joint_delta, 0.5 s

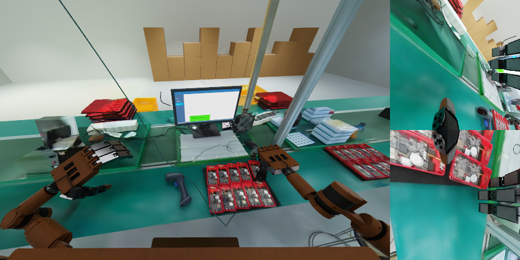R joints 119 -35 -128 -117 -5 44 55, 495 -377 43, -23 -2 -97, -67 73 15, 85, tips -126 -34 146, -209 -150 114, -160 -163 126, -135 -189 114. L joints -91 -91 -157 92 -111 -114 -78, 439 424 116, 33 -1 -94, 94 1 33, 121, tips -132 38 143, -217 178 106, -191 208 105, -161 233 94. Torso joints 513. Base. Camera 83 -2 672, 79 0 -61, 0 -100 0

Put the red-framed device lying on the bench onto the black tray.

R500492500500496507497499t500500500i500500501m500500500r500500500 Li500500500m500500500r500500500
